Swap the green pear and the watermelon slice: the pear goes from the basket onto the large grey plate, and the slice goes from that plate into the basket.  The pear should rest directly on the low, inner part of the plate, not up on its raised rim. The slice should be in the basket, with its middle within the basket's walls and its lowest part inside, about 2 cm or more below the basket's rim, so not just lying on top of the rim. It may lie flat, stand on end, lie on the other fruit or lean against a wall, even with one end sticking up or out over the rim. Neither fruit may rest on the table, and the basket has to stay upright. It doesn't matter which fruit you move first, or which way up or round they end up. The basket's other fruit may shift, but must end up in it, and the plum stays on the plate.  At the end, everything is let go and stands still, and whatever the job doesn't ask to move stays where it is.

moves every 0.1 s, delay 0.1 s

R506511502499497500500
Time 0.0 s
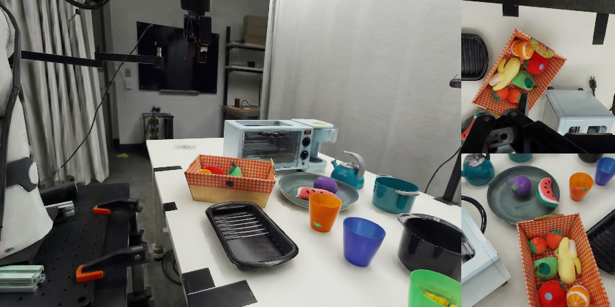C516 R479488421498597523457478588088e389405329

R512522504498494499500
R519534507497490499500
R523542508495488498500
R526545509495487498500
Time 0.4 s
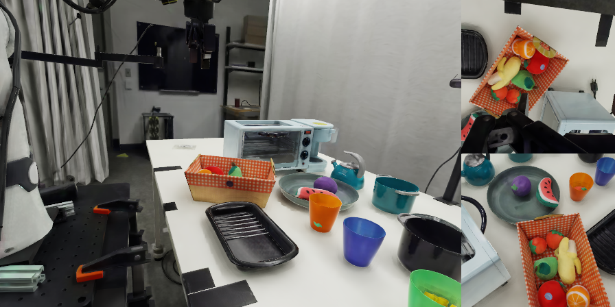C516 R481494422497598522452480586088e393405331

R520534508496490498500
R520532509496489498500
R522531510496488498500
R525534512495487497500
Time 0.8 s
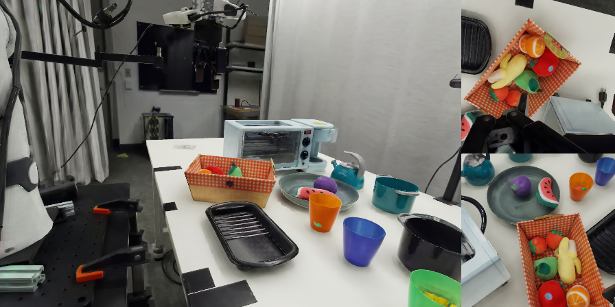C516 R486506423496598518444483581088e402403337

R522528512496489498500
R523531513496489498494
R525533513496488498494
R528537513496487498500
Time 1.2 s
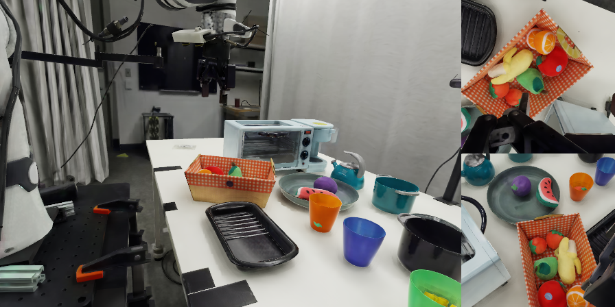C516 R491516425496599513436487576084e412403343

R524531512496489499500
R525532512496489499500
R527534512496488498500
R530537512496487498500
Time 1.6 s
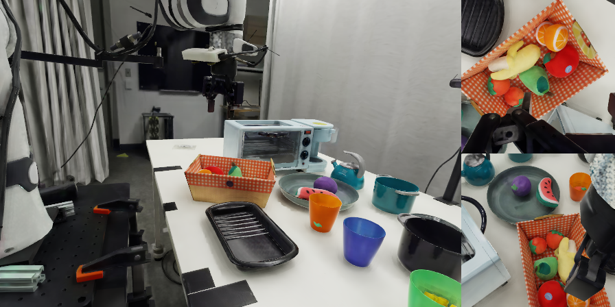C516 R497526427496600509428491569082e422405350

R525531511497489498500
R525531511497489499500
R525529511497489498500
R524527510497490498500
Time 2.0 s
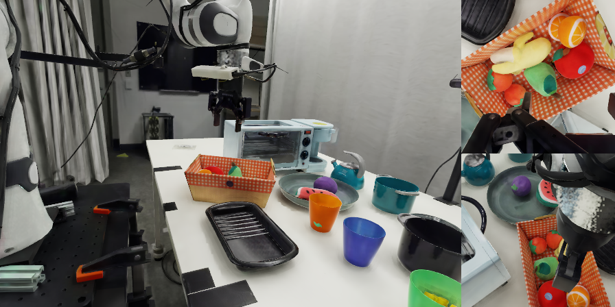C516 R502537429496600505421494561082e431408355

R523524509497491498500
R521520508498492499500
R517513506499494499500
R516510505499495499500
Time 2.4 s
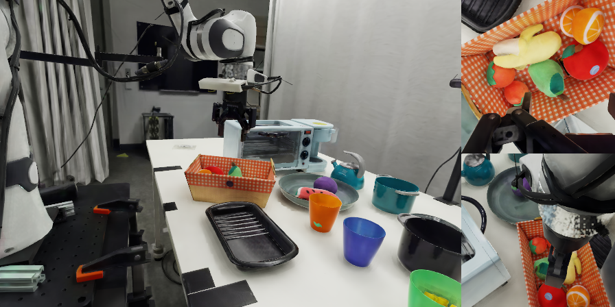C516 R506544431497600502417496555082e438412360

R515508503499496498500
R515507503499496498500
R514507503499496498500
R514508503499496498500
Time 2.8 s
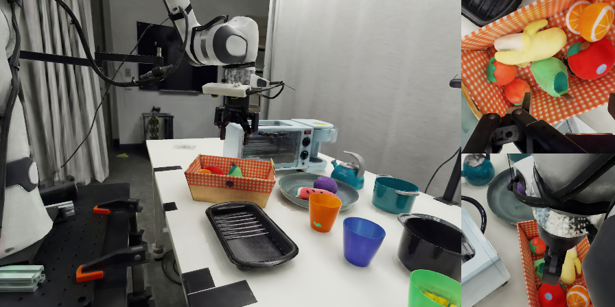C516 R508547432497600502415496553082e441414361

R514508503498495498500
R513507503499496498500
R511504503499497499500
R510502502
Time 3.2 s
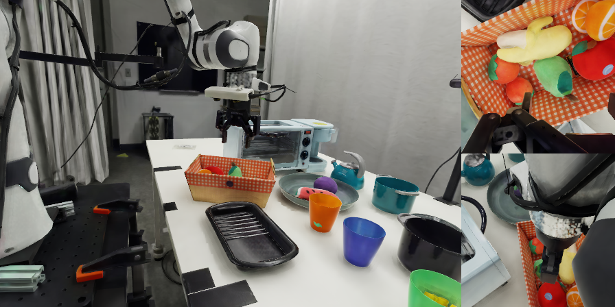C516 R509549432497600501414497551082e443415362

R509500501
R508499501
R508498501
R507498501
R507498500
R507499500
R507499500
R507499500
R507499500
R507499500
R506499500
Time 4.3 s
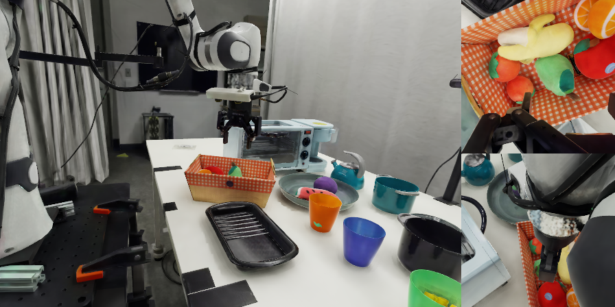C516 R510550432498600501414497550082e444416363

R504499500
R501500501
hold
hold
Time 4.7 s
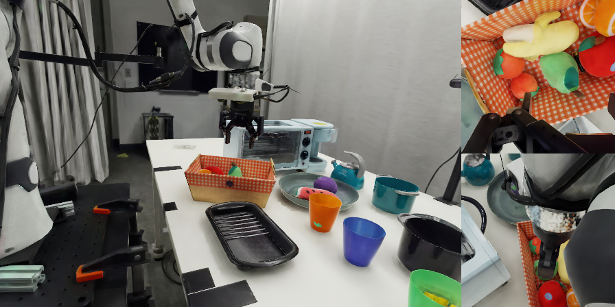C516 R512550432498600501413498549082e444416363

R498499499
R498499499
R498499499
R498499499
R498499499
R499499499
R499499499
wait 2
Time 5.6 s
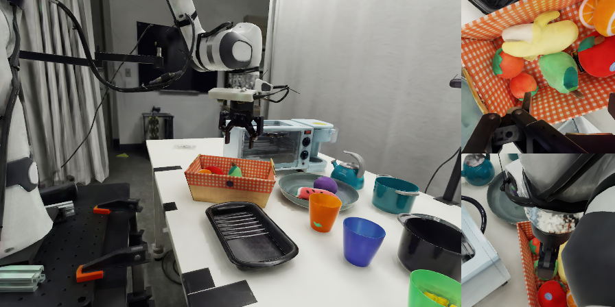C516 R512550433498600500413498549082e445416363

R499510498502504499495
R498520498505509498495
R498534498508513497495
R496545499510516496500
R495548500508513497500
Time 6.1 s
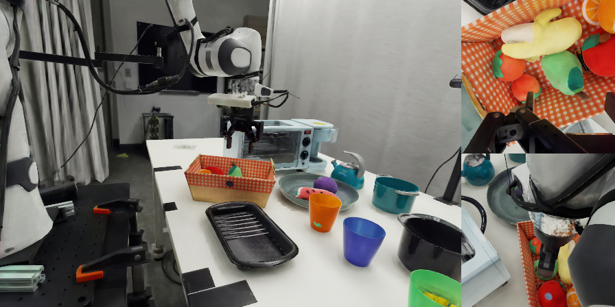C516 R512555432500600503416498554076e446418364

R495546501506510499500
R497540504504506499500
R499535505503505499500
R500530506503504499500
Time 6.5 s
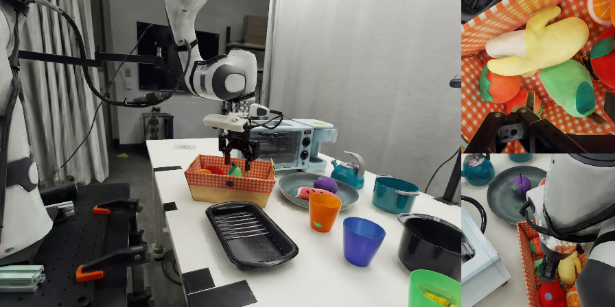C516 R511569431502600507419497559076e452423368

R502527507502504499500
R503522507502504499500
R504519507502503499500
R504515507502503499500
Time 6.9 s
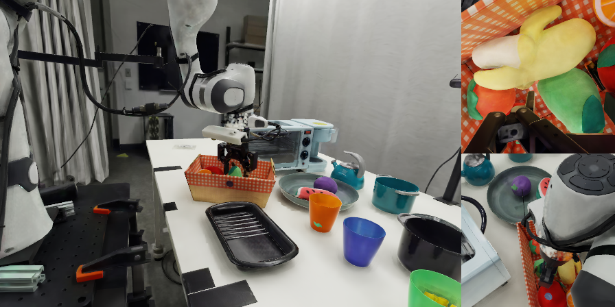C516 R511576432501600507420497560076e455427371

R504512506502503498500
R503507505502503498460
R502504504502503498460
R502501504502503498460
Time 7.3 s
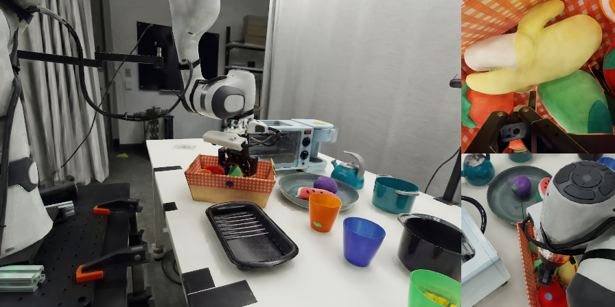C516 R511580433501600508420496560067e457429373

R502500503502503498460
R502500503502503499460
R502500503502503499460
R502500503502503499460
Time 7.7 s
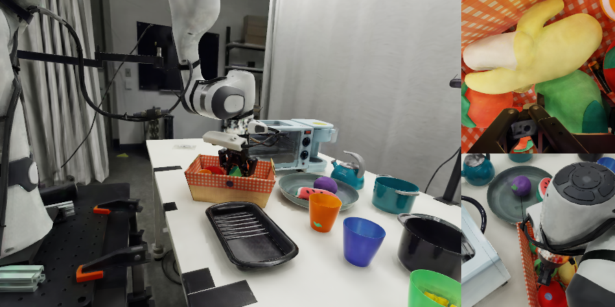C516 R511580433502600508420497560057e457430373

R501501502502503499490
R501501502502503499490
R501501502
hold
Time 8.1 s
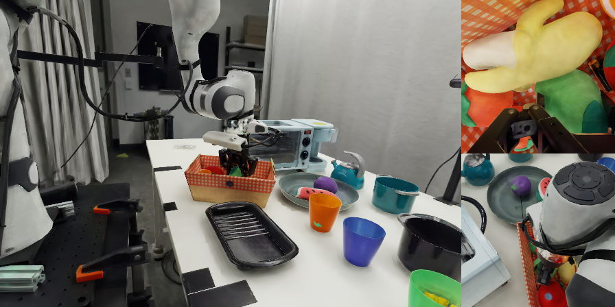C516 R511580433502600508421497561057e457429373

R501492502
R501483501
R500467501
R499452500
R496440498
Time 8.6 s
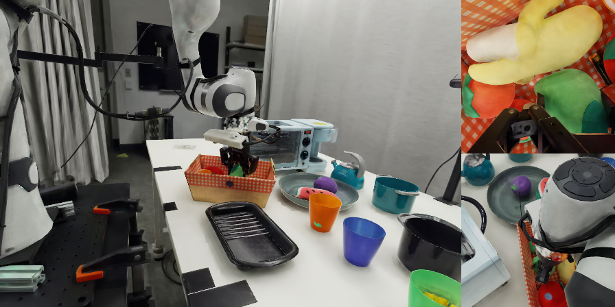C516 R513577434503600509421497561057e456428372

R493433496
R490439495
R487448493
R486466492
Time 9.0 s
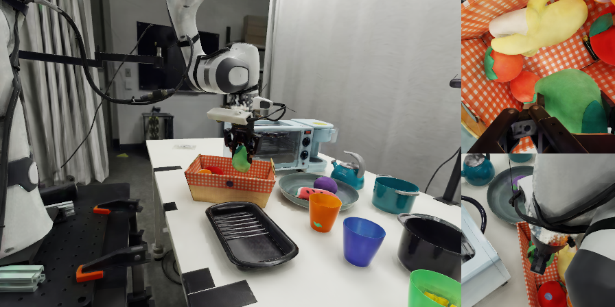C516 R515560436504600509421498561057e450421367

R486482492
R487492492
R488497493
R489497494
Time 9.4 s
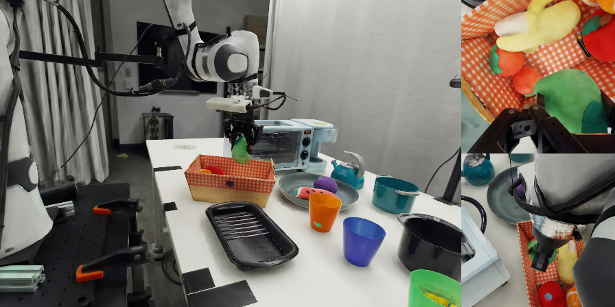C516 R514555435505600509421498561057e446417365

R490496495
R490495496
R492495496
R494495497
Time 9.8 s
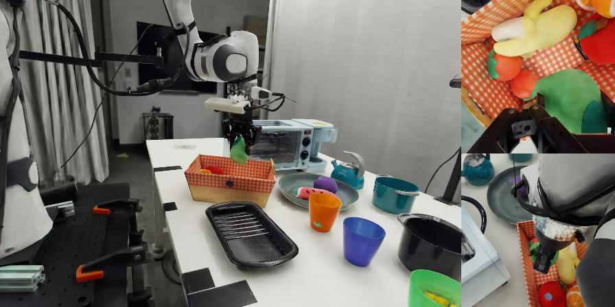C516 R513555434503600509422497562057e446417364

R497497498
R498498499
hold
hold
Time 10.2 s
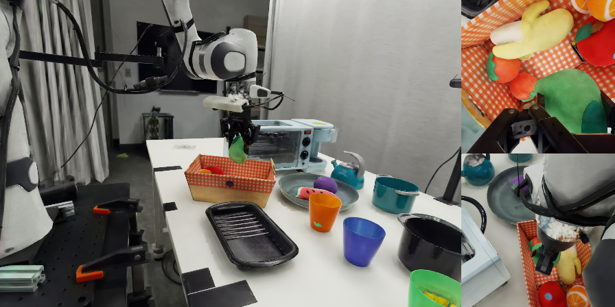C516 R512554434503600509422496563057e445416363

hold
R509492500500502500490
R518483501500505500490
R531477502500508500490
R540473504500511500490
R546474505499513500490
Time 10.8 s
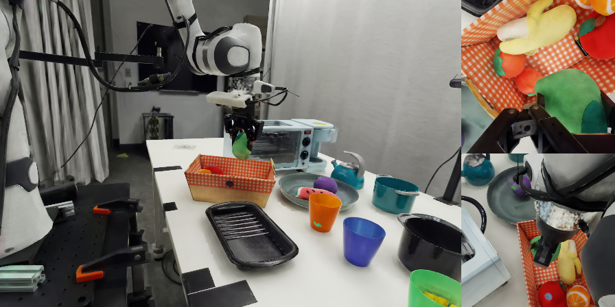C516 R516549433503599510424496565057e444416362

R536483505499511500490
R539490507499511500490
R543495508499512500490
R551498509499513500490
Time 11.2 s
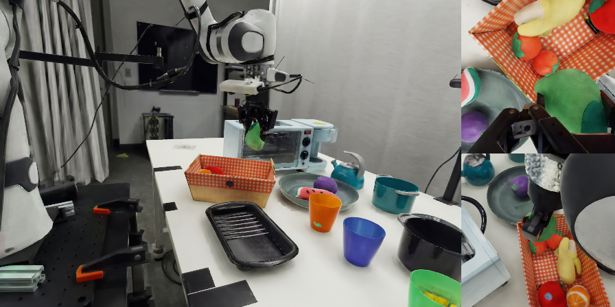C516 R525542433505599509431496572057e445416362

R544502508499511500490
R547506509499511500490
R550508509499512501490
R556509510499513501490
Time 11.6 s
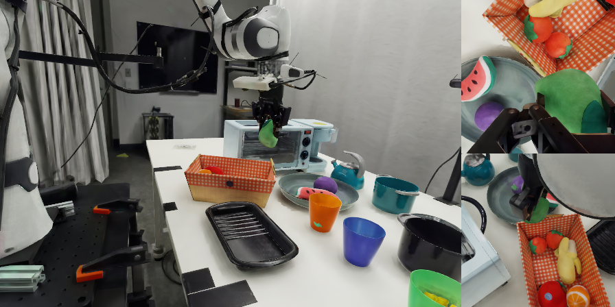C516 R536539434505599509438496579057e450419363

R548509509499510500490
R549514510499511500490
R551517510499512500490
R555519510499514500490
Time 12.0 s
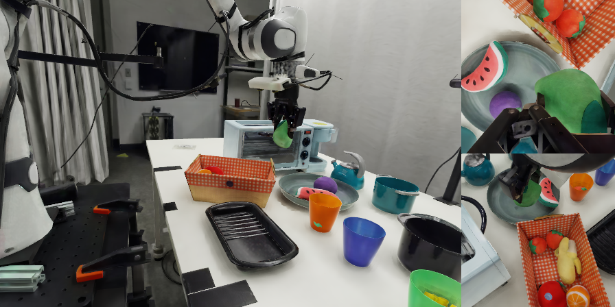C516 R548539435506599509446496584056e456425366

R547518509499512500490
R543528509499513500490
R540537509499515500490
R540545509498517500490
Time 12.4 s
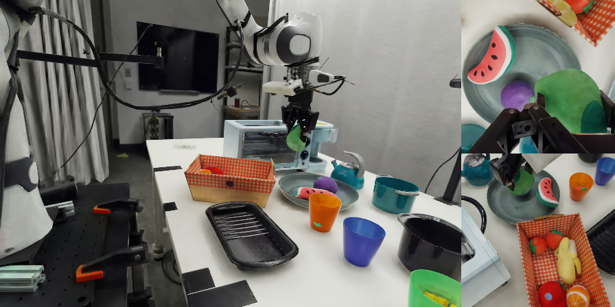C516 R559542435506599509456495590056e462432369

R533539508498514500490
R525543508498513499490
R518547508498513499490
R514550507498513498490
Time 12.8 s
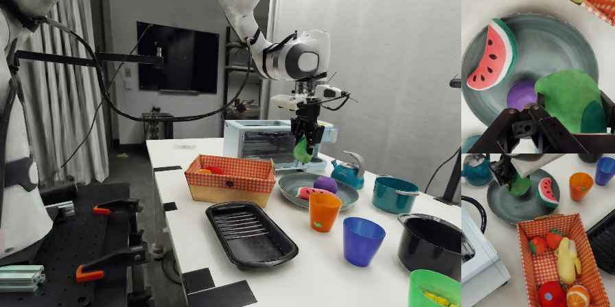C516 R565552436506600508468495595056e468441372

R514552507498510497490
R514550507499507497490
R513545506499504497490
R513533506499503497490
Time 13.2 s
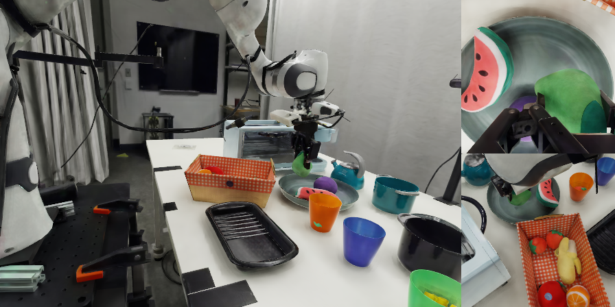C516 R565565436505600506475495597056e471448375

R513528505499503496490
R513524505499503496490
R512523505499502496490
R511523505499502497490
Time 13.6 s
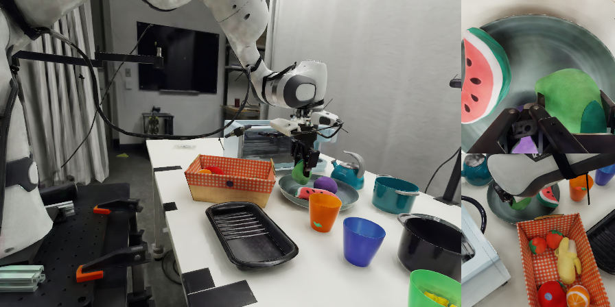C516 R566571436505600507476495597056e472452376

R510522505499502497490
R510519505499502497490
R510519505499502496490
R510519504499502496490
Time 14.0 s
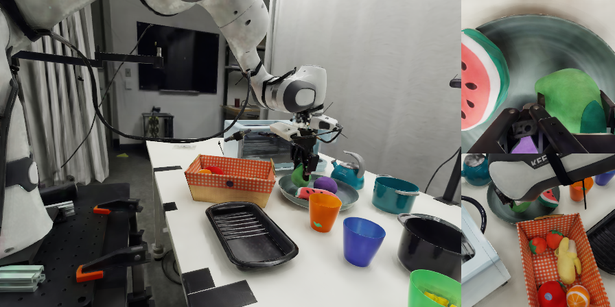C516 R566574436505600507476495597056e473454376

R510520504499502496490
R510518504499502497490
R510515504498502497490
R510513504498502497490
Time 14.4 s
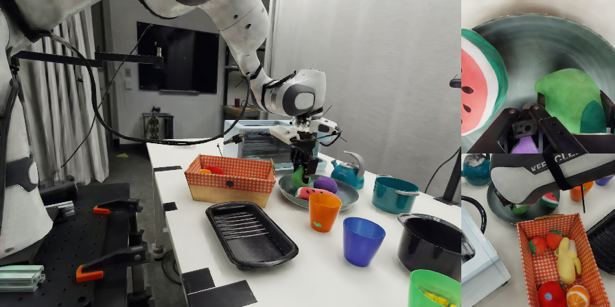C516 R566576436505600507476495597056e474455376

R510511504498502497490
R509511503498502497490
R508511503498502497490
R508511502498502497490
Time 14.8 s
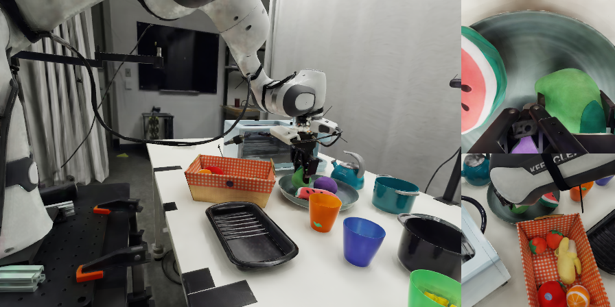C516 R567576437506600507476495597056e474456377

R508511502498502497490
R508511502498502497490
R508511503498502497490
R507511503498502497490
R507511503499501497490
R506509503
R507508502
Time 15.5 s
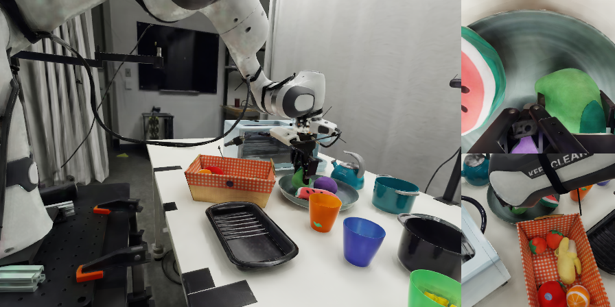C516 R567577437506600506477495597056e474457377

R507507502
R506507501
R506507502
R506507502
R506507502
R506507502
R506507502
R505507501
R504505501
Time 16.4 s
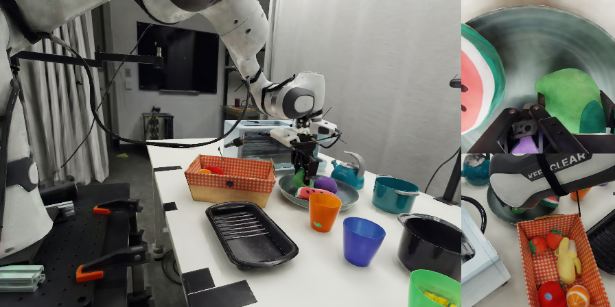C516 R568578437507600506477496597056e474457378

R503503501
R502501500
hold
hold
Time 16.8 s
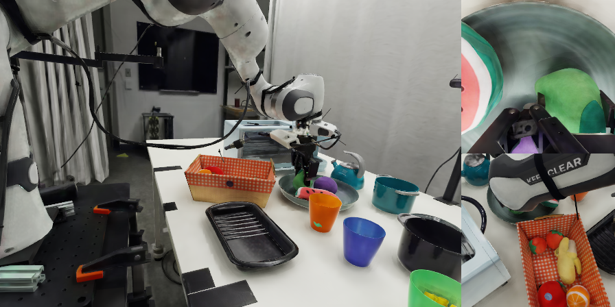C516 R568579438508599506477496597056e474458378

hold
R501500499499500500521
R501500499499500500521
R500500500499500500521
R500500499499500500514
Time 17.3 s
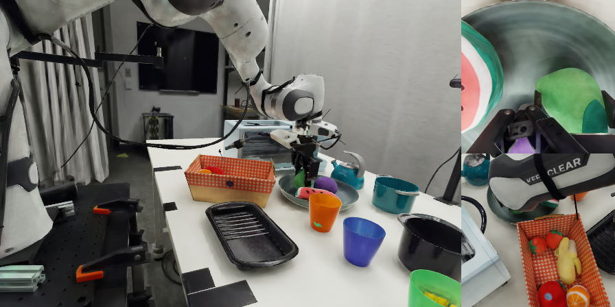C516 R569579438509599506477496597067e474459378

R499500499500500500505
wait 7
R499487498
R499475498
R500457493499503501500
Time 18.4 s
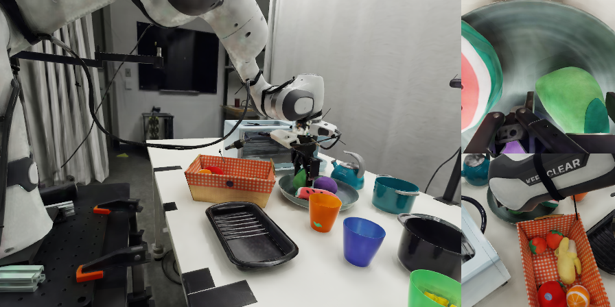C516 R569579438509599506478496597077e474458378

R500443486497506503500
R498443473495513506500
R498448463493519507500
R498464458493520507500
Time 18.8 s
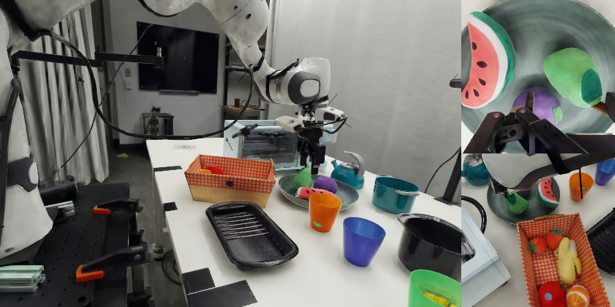C516 R572566434509600503486498599077e472453377

R498478460494518507500
R497489466495515506500
R496493473496512506500
R495494481497509505500
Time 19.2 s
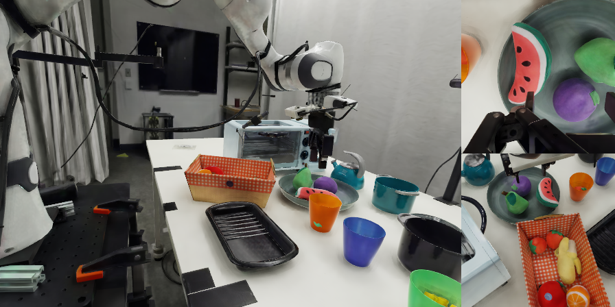C516 R574559422505600496503504600077e471449375

R495493486498507504500
R496493489499506504500
R496493490499505504500
R496493490499504504500
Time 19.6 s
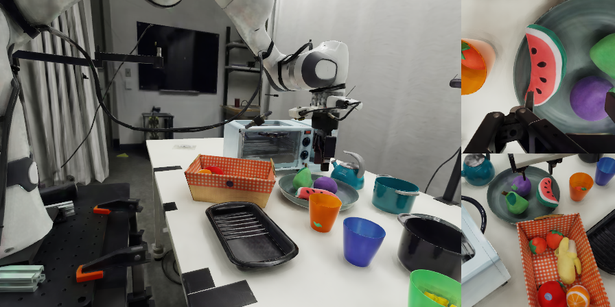C516 R574559418503600493511506599077e472448374

R496493490499504504500
R496494490500504504500
R496494492500504504500
R496494494500503504500
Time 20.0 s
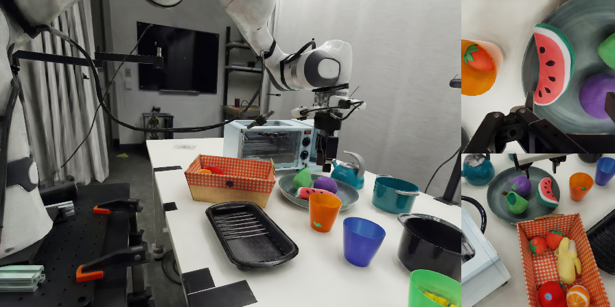C516 R575559415502600492514507599077e472448373

R495494497500502503500
R495494500500501503500
R495494501500501503500
R495494501500501503500
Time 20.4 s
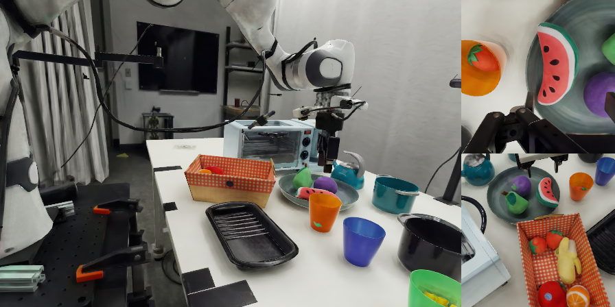C516 R575559413501600492516508598077e472448373

R495494501500501503500
R495494501500500503500
R495495500500500503500
R496495501
R496496501
R496497501
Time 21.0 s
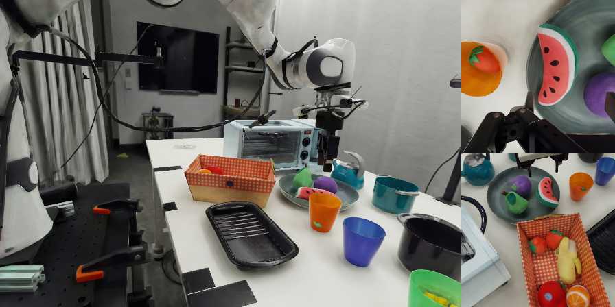C516 R574558413500600492516508598077e472448373

R496497501
R496497501
R496497501
R496497501
R497497501
R498497500
R499498500
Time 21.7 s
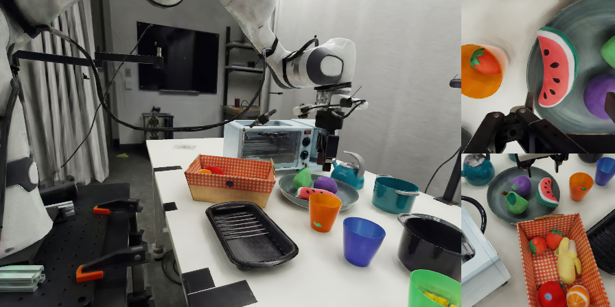C516 R574558414499600492516508598077e472448373

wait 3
R498510499501498500500
R497521498501496500500
R496534497501495500500
R498545497501496499500
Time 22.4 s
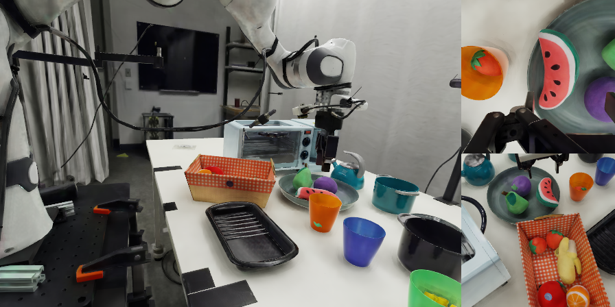C516 R573559413498600492515509598077e472449373

R500548498502497499500
R501547499502498498500
R502541500502498498500
R503536500502498498500
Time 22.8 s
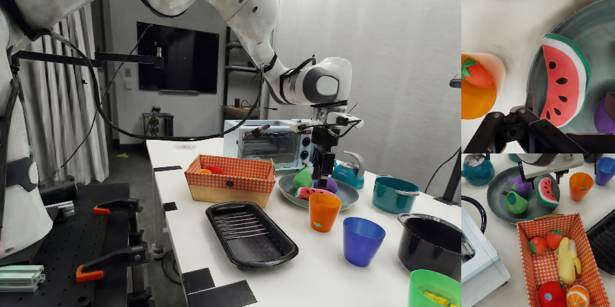C516 R572571412498600491513509599077e474453374

R503529501502498499500
R504525501502498499500
R505520502503499498500
R506517503503499498500
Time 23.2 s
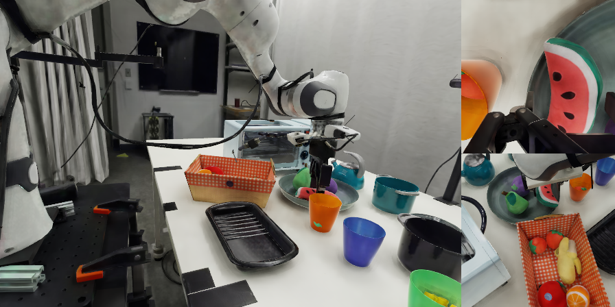C516 R571579411497600491513510599077e475457375

R506513504503499498460
R506510504502498498460
R506508505502498498460
R506507504502498498460
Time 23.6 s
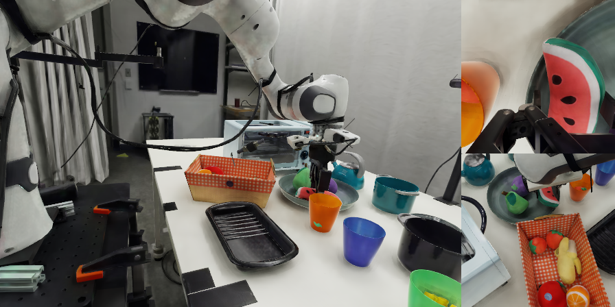C516 R571581411497600491513509599059e476458375

R506507504502498498460
R505508503502499499460
R505508504502499499460
R505508503502499499460
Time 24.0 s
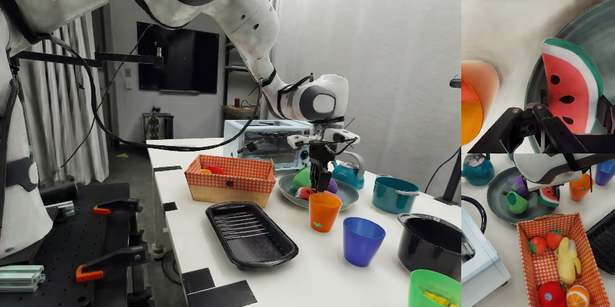C516 R571580411498600491513509599051e476458375

R505508503
R505508503
R505508503
R505508503
R505496503
R504483502
R503462502
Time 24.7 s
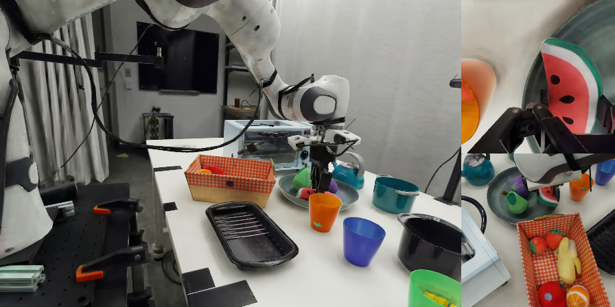C516 R572581411498600492513508599051e476458374

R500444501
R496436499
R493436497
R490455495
